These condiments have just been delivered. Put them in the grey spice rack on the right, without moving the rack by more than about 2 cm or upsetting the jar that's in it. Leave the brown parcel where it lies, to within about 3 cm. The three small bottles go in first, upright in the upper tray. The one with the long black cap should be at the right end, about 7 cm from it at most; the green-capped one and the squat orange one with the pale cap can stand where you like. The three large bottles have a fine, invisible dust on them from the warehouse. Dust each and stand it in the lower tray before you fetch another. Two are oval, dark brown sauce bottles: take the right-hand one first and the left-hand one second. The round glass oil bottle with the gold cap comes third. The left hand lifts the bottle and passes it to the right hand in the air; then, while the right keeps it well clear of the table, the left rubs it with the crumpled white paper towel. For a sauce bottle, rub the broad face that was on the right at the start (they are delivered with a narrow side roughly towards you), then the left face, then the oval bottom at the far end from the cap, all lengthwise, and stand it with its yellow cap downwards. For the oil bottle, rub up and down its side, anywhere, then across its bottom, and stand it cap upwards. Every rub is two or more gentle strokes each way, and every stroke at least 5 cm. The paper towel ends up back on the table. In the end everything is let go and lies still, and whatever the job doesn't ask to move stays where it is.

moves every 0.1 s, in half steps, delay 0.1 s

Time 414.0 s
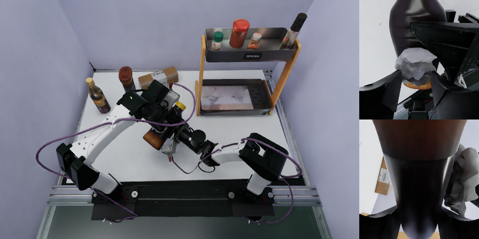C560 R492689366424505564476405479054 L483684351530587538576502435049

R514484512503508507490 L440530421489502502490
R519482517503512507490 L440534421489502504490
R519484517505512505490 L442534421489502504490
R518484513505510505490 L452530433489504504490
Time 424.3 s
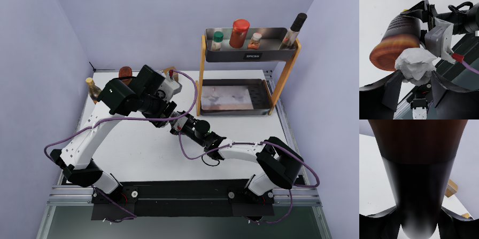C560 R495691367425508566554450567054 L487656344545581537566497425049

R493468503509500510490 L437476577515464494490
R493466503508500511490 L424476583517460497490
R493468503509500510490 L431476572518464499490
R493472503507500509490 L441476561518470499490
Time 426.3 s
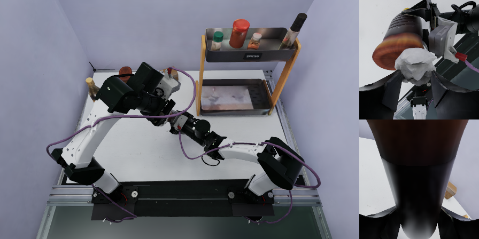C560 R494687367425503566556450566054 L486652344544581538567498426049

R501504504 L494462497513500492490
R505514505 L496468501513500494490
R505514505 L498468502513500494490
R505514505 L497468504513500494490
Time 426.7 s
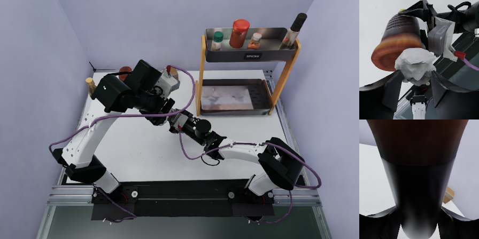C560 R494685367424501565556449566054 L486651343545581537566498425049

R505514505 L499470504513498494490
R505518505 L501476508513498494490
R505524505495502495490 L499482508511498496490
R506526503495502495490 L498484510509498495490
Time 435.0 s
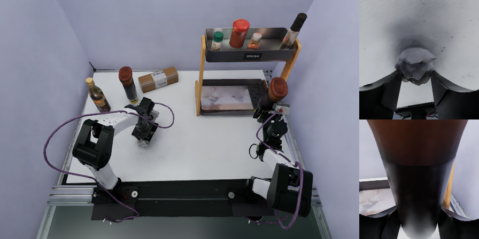C560 R604689383516492598599501484054 L458733356506599514592500460084

R523458579526502502490 L502498502500500500511
R523448581532502503490 L502498502500500498507
R522444577534502504490 L501498504
R522466575532502503490 L501472504
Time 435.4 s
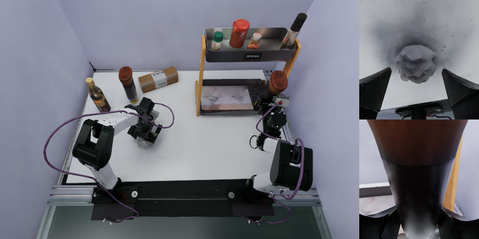C560 R608688396516486598599502484054 L458733356506599514592500460095

R523492569528504505490 L501446504
R520508560524504504490 L503434505
R517534547511504506490 L503444505
R510544536503502505490 L500462500
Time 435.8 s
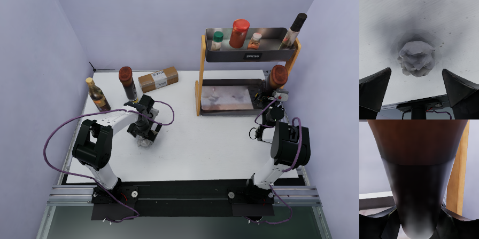C560 R611693406517481597599503484054 L459727357506599514592500460095

R506538527501502504490 L499478496
R503534545496500501490 L500484500
R498532561488500502490 L503484505
R497528568484500499490 L503484507506500499500
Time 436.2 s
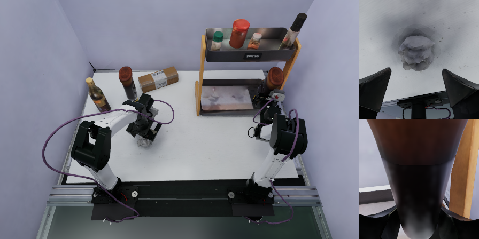C560 R612699411517485598599503484054 L458727356505599512592500460095

R495540568478500500490 L503484507506500499500
R494558558473500502490 L503486507506500499500
R498572550469502501490 L503492505
R499572540471502503490
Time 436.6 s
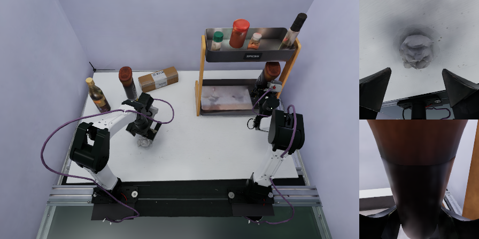C560 R612701422515491599599501485054 L458724356506599515592500460095

R499562532475502502490
R499548520484502501490
R498538510490502500490
R497534506
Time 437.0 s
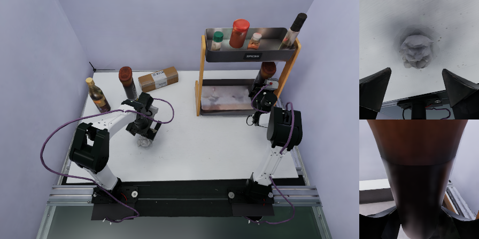C560 R612708425515501599599501485054 L458724357506599515592500460095

R497530504
R497524504
R497520504
R497514504
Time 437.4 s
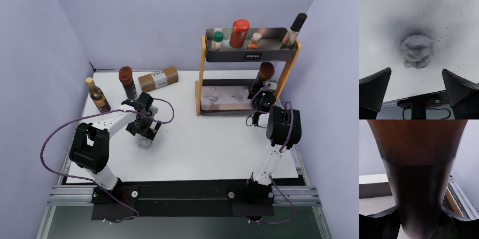C560 R612712425515504599599501485054 L458724357506599515592500460095

R497508504
R497502504506502499490
R497496504506502499490
R497496504506502499490
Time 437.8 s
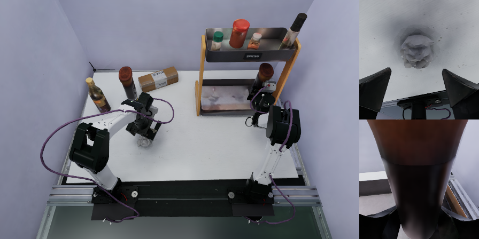C560 R612714425515505599599501485054 L458724357506599515592500460095

R497496504506502499490
R495496503506502499490
R495496503
R498496502
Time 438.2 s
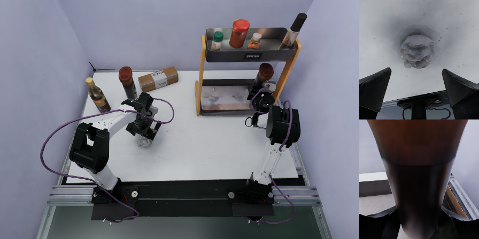C560 R611714426515504599599500485054 L458724357506599515592500460095

R500496500
hold
hold
R500504498
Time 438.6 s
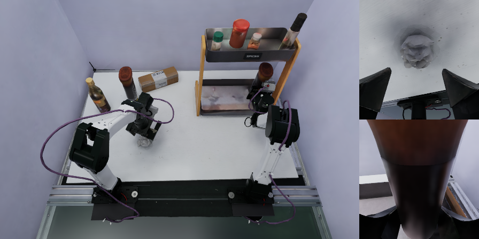C560 R611713426516501599599500484054 L458724357506599515592500460095

R500506498
R500506498
R500506498498500502532 L505484509507498497500
R500506498498500502532 L508466515513496494500
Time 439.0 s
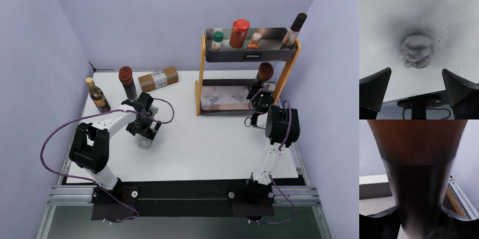C560 R611713426516501599599500484055 L458724357506599515592500460095

R500506498498500502530 L506456527521496493500
R499540492485500504500 L504446537530494491500
R496544473475500506500 L500444547536494488500
R493528456473500506500 L497446552540492488500
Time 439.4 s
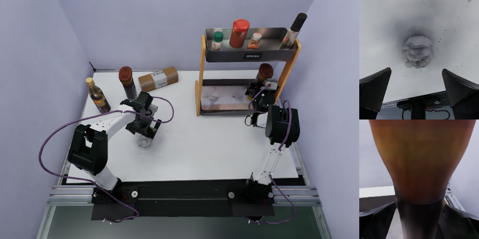C560 R612705428516489598599499484085 L459721359508597522592501461095

R487514433473496506510 L492458551536492490500
R481506418473492506510 L487470544532492491500
R478516413470486507506 L484480536528492492500
R470536412466480507500 L482484536527494494500
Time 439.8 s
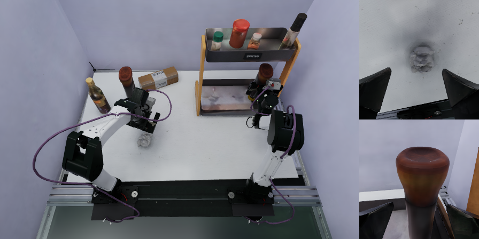C560 R610694420515487598599499485094 L458716365511593536593502465095

R464550411464472506500 L483480540530494493500
R460564422462472508500 L485478540530496493500
R443568428463464506500 L483476542532496493500
R432570430463458506500 L481474543534496493500
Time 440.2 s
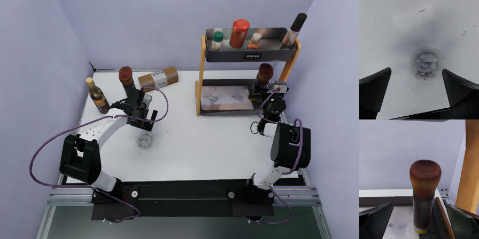C560 R606685408505486599600497495094 L456715370513588546595503469095

R435578439462462508500 L484476538531496495500
R429576438463458506500 L483474542531496495500
R421576438463456506500 L482472546534496493500
R426584443461460506500 L483474542531498495500
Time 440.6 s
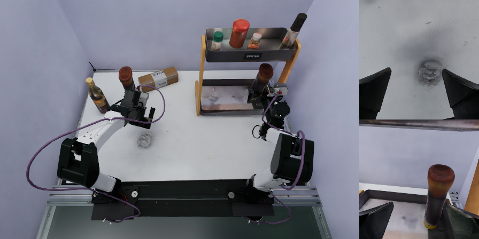C560 R597681400487487598599495512094 L454713375514582555596503472095

R422580443463456506500 L481474541534498493500
R416580442463454504500 L483470544536498494500
R422586447461458506500 L485470540534498493500
R416582444461456504500 L485466544536498494500
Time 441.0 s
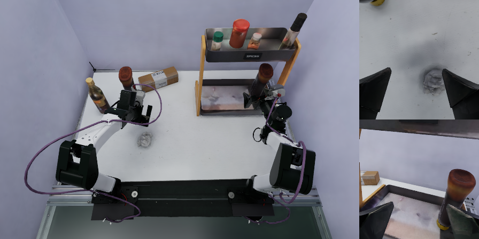C560 R588678394470488595595493529094 L451713379513576564597504475095

R412578443463452504500 L484464546536498494500
R416582446461456504500 L485466542534498493500
R410582443461452504500 L485464542536498494500
R407580440461450504500 L485460544537498494500
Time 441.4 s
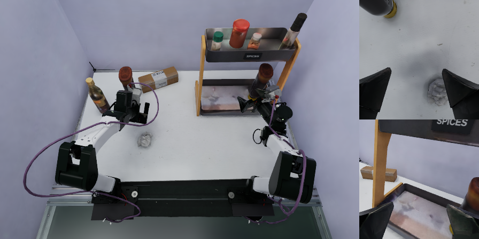C560 R579676389455489589589491544094 L449712383512569571598505479095

R416582444461456506500 L488462538534500493500
R412576441463454504500 L487458542536500494500
R411572439463452504500 L485456544538500492500
R420572444463456504500 L490460539536502494500
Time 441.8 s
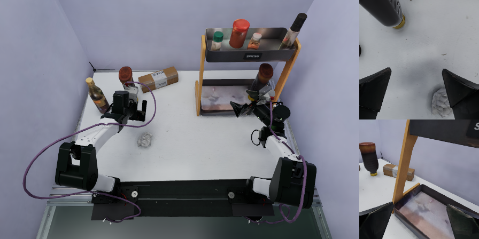C560 R567675383437491577577489562094 L446710389511560579598505482095

R416566442463454502500 L488458538536500494500
R417560440463452502500 L487454540538500492500
R426556445465458500500 L488458537534502493500
R424546443467454501500 L486460538536500494500
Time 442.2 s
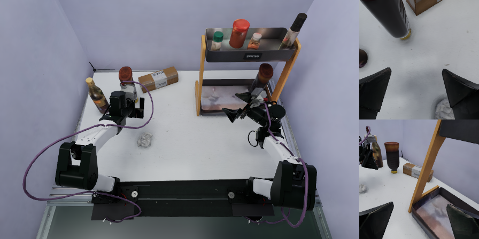C560 R555676376422494563563491577094 L443707393511550586599504485095

R422540443470454499500 L487460540536500494500
R430540448470458499500 L490468535531502495500
R426538445470456499500 L486470536532500493500
R426538443468454497500 L484470536532500493500
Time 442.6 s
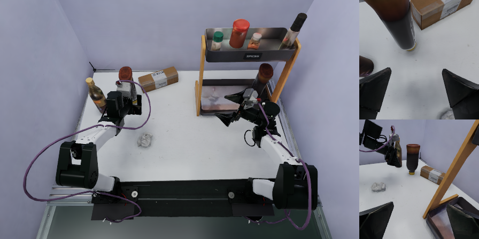C560 R546674371413494549549489586094 L441704397510540591599503487095

R435540449468458497500 L487472530529500495500
R435542449466458496500 L489470531530500493500
R441548452464460496500 L491468529530502493500
R441552452463460494500 L489470529530502493500
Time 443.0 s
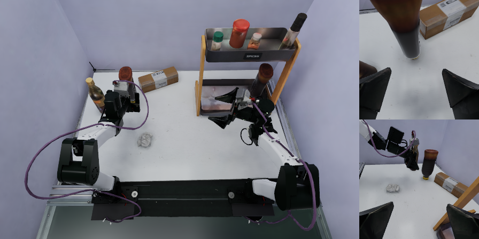C560 R535671364405495529530487595094 L439701402509530595599503490095

R458552463464470494500 L490476521523502494500
R467550466464474494500 L493476515521502495500
R472552471464476494500 L496476513521502495500
R470550471465476492500 L496478512519502495500
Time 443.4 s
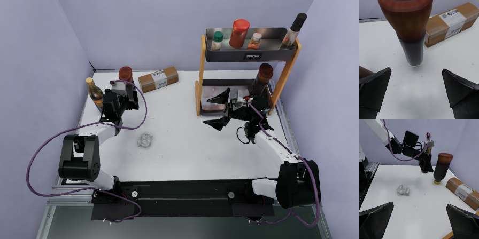C560 R529670360402495518518487597094 L437699405509522597600502491095

R472550473465478492500 L494484509517502497500
R478550474465482492500 L497486508515502496500
R480552476465482492500 L497486508515502496500
R481554479465484492500 L497486506513502496500
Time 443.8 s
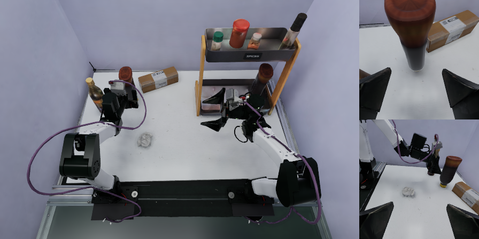C560 R525669358401496510511486598094 L437698406508518598600501492095

R481552479465484492500 L495488505513502496500
R485552479465486492500 L495488503511502498500
R488550484465488492500 L498492502511502498500
R494550487465490492500 L500494500509502497500
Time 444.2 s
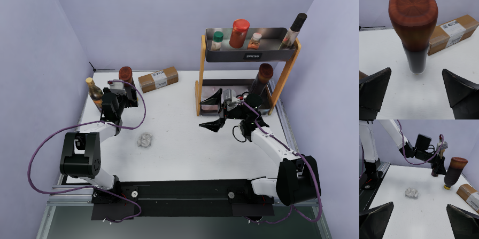C560 R523669357400496506507487599094 L436697407508516598600501492095

R496552489465492492500 L500494498508504499500
R496552489465492492500 L500494498506504499500
R496552489465492492500 L500494498506504499500
R498548489467494492500 L500494498506502499500
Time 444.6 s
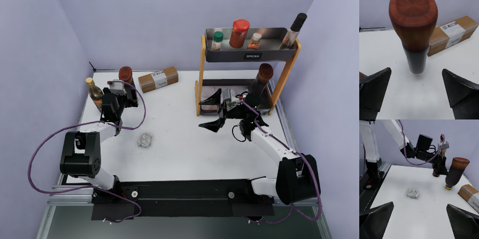C560 R522671357400497505505489599094 L436697407508514599600500492095

R500538488471496493500 L500494500
R500526488479498494500 L502496500
R502520490483498495500
R501514494488500496500
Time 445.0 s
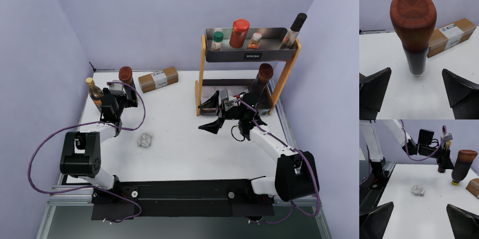C560 R522675356400499503503498600094 L436696407509511599600500491095

R501508496492500497500
L498504500
L498504500
L498504500
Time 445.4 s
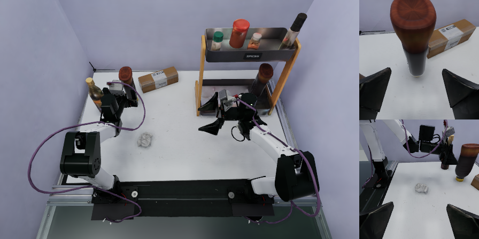C560 R522676355400501503503503600094 L436696407509511599600500491095

hold
R500496502
R500496502
R500496502
R500496500
R500496500
hold
L503508529
L505514556498498500500
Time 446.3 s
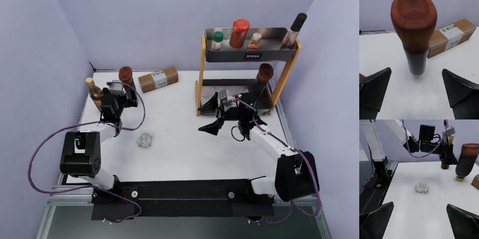C560 R522676355400501503503503600094 L436697407509512599600500491095

L505508558
L506486564506498501500
L506470560510498500500
L508470562510498500500
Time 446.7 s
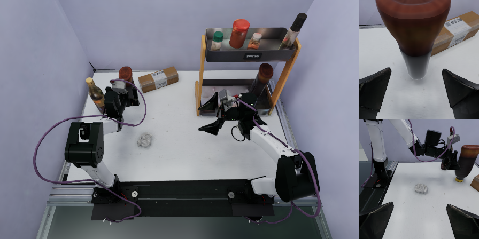C560 R522676355400500503503501600094 L436703415509516598600500491095

L507476558510496500500
L507478546508498501500
L504472535510496502500
L505466533510498500500
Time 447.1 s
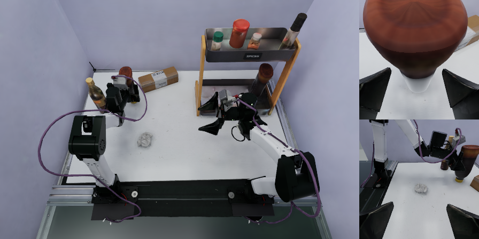C560 R522676355400500503503501600094 L436705421509517598600499491095

L505468531510498502500
L507470534510498502500
L507474534508498501500
L507474534508498501500
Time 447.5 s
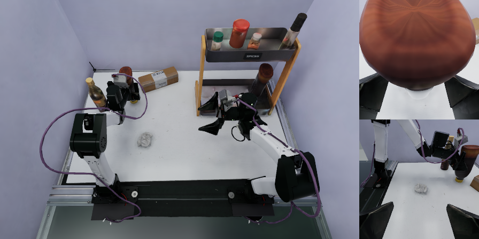C560 R522676355400500503503501600094 L436705423508516598600499492095

L505472529508498501500
L506472523508498501500
L505472517508498501500
L506474515508498501500
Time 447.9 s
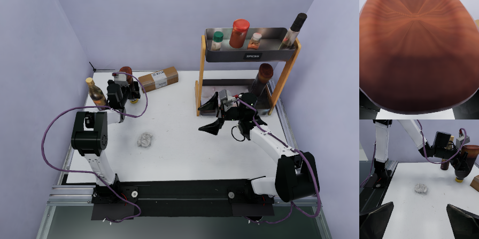C560 R522676355400500503503501600094 L436705425508516598600499492095

L506472515508498501500
L506472515508498501500
L506474513508498501500
L507482507
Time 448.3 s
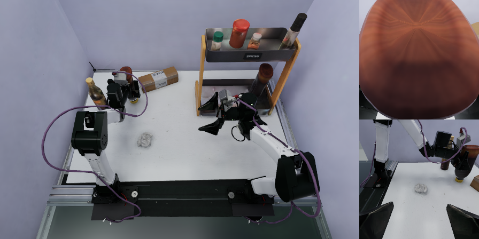C560 R522676355400500503503501600094 L436703427507514599600500493095

L506492503
L504496501
L500496502
L500496502
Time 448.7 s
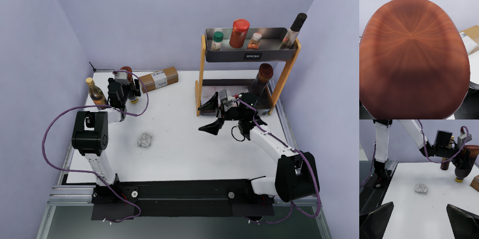C560 R522676355400500503503501600094 L437702427507513599600500493095

hold
hold
hold
hold
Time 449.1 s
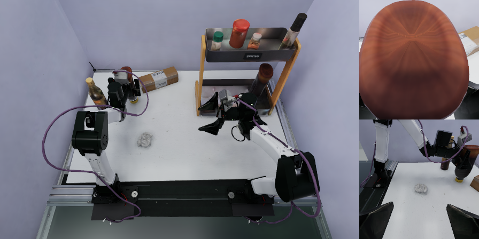C560 R522676355400500503503501600094 L437702427507512599600500493095

hold
L500500500500500500460
L500500500498500500460
L500500500498500500460
L500500500498500500460
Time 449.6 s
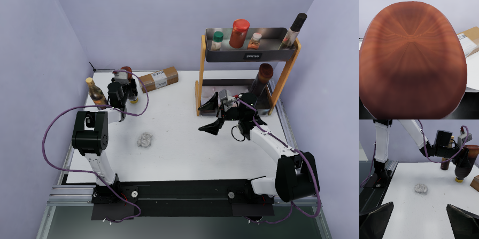C560 R522676355400500503503501600094 L437701427507512599600500493060

L500500500500500500460
L500500500500500500460
L500480500
L500460500
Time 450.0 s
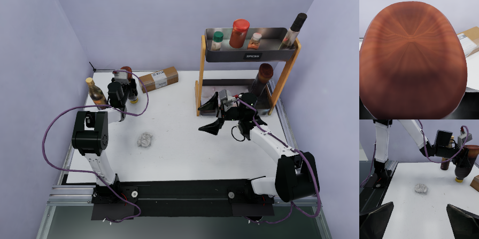C560 R522676355400500503503501600094 L437701427507512599600500493060

L500426498
L501394496
L515374480504510499490
L532352467510520500490
